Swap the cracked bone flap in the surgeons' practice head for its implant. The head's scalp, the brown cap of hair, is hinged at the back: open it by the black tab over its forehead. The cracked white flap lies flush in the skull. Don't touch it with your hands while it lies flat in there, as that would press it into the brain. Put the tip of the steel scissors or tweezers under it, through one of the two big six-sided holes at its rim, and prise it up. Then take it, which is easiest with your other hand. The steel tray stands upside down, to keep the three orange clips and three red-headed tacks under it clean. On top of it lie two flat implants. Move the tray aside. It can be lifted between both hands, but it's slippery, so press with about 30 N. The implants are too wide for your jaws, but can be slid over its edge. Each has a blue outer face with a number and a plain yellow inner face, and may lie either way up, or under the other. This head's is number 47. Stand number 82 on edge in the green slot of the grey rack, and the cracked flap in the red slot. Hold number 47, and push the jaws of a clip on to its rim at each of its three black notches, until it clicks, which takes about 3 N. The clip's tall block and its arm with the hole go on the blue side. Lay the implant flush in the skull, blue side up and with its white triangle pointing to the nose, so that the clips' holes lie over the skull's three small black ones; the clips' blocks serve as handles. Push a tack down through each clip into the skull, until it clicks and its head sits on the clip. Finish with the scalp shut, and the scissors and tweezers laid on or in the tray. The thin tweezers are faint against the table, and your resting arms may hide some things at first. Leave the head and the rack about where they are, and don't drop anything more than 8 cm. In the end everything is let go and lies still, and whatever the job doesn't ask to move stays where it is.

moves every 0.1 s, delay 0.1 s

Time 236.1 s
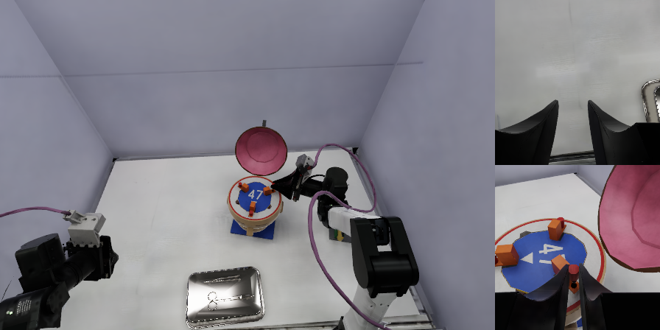C550 R518668375407499538538499593011 L405664314503564577600500495035

R500525499495500500490
R500530497492500500490
R500529496490500500490
R500531495488500500490
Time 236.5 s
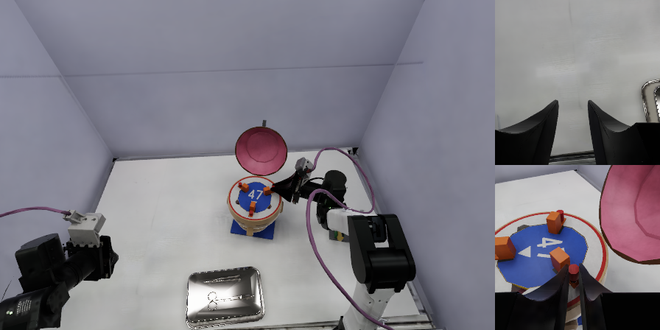C550 R518671375407499538538499593011 L405664314503564577600500495035

R500531494487500500490
R500532494486500500490
R501531494487500500490
R501528494487500500490
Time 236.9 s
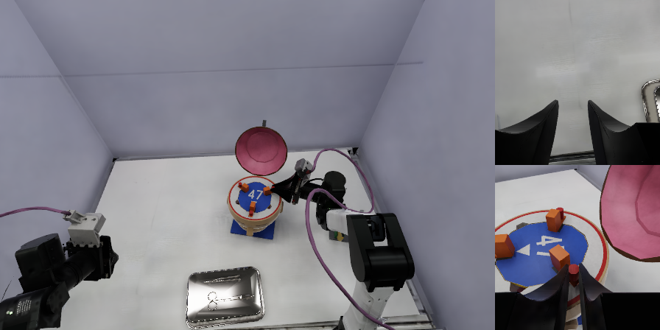C550 R518672375407499538538500593011 L405664314503564577600500495035

R501522496490500500490
R501516497493500500490
R501512498495500500490
R501508499497500500490
R500508499496500500490
R501508499496500500490
R501508499496500500490
R501508499496500500490
R501508499496500500490
R501508499496500500490
R500508499496500500490
R501508499496500500490
R500508499497500500490
R500508499497500500490
R500508499497500500490
R500508499497500500490
R500507499497500500490
R500515497494500500490
R501520496491500500490
R501523494489500500490
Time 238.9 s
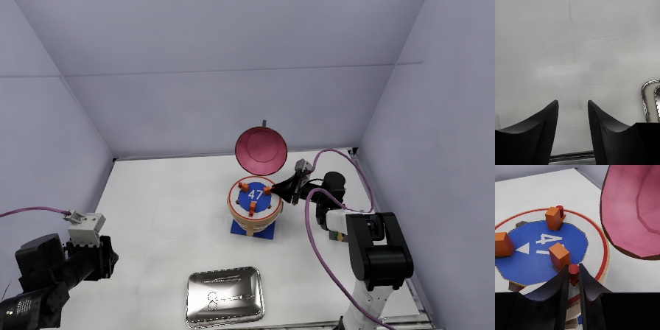C550 R518673375407499537537500593011 L405664314503564577600500495035

R501528493487500500490
R501528493487500500490
R501529493487501500490
R501528493487501500490
R501528493487501500490
R501521495490500500490
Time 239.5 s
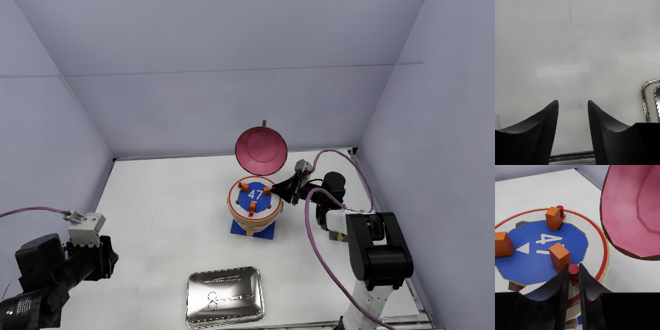C550 R518673375407499537537500593011 L405664314503564577600500495035

R500514497493500500490
R501509498495500500490
R501504499498500500490
R500504499
R501505499
R500505499
R501505499
R501505499
R501505499497500500490
R500505499
R500505499
R500504499
R500504499
R500504499
R500504499
R500504499
R500504499498500500514
R500504499497500500507
R500504499498500500506
hold
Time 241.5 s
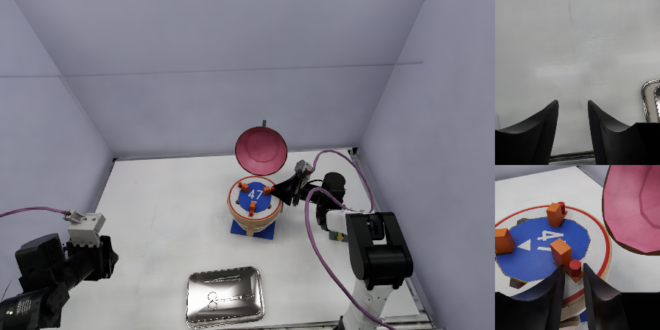C550 R518675375407500537537502593019 L405664314503564577600500495035

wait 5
R504488496498500501500
R508477492496499501500
R525468498487504510535
R541461504481508519536
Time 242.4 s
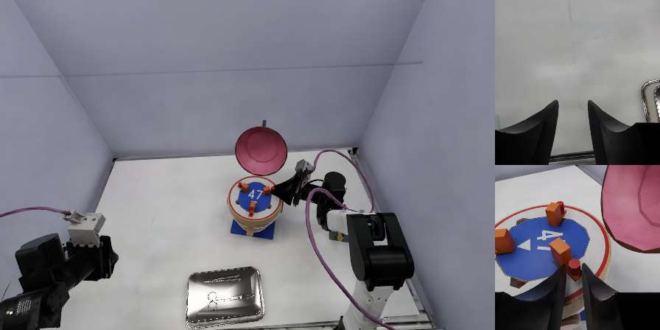C550 R519674374407501538538506592022 L405664314503564577600500495035

R547457520473514527527
R544453533469518531500
R528449552483512523500
R518439570499507513500
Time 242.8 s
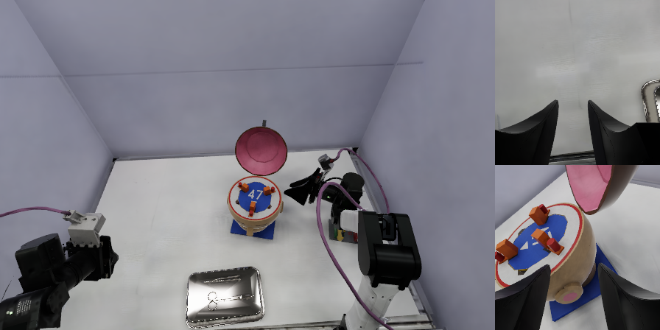C550 R534674379414501551544550574054 L405664314503564577600500495035

R512441568512503505500
R511451555515502501500
R507461530514502500500
R505464517514502499500
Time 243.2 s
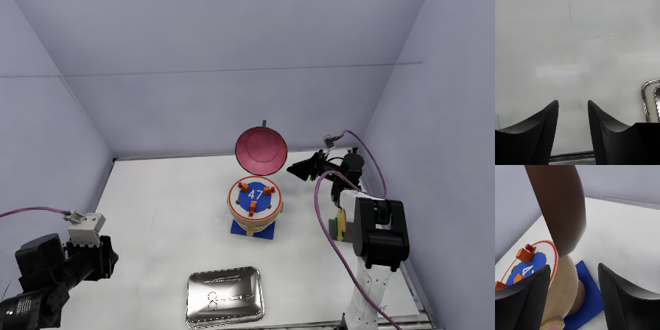C550 R537669397416497554542558570054 L405664314503564577600500495035

R504462509515502499500
R503458508517502498500
R503458508518502498500
R503458508518502498500
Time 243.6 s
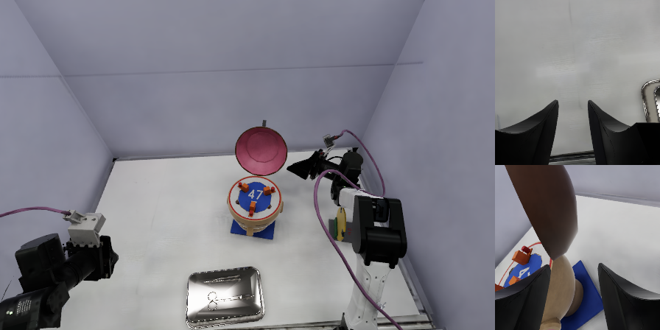C550 R537670398416498554542560568054 L405664314503564577600500495035

R503460507517502498500
R502465505515501498500
R501474501512501498500
R500480499509500499500
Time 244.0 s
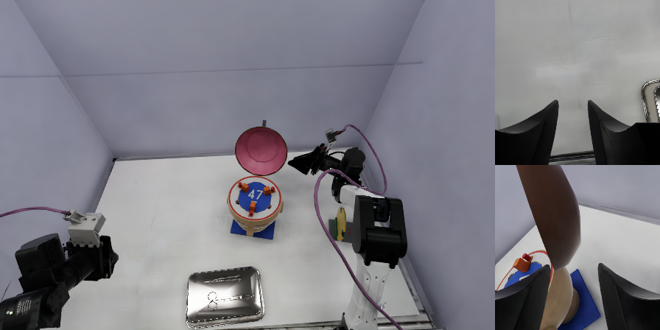C550 R538664401417494555543554572054 L405664314503564577600500495035

R499485498506500499500
R499488498504500499500
R499492498
R500497499
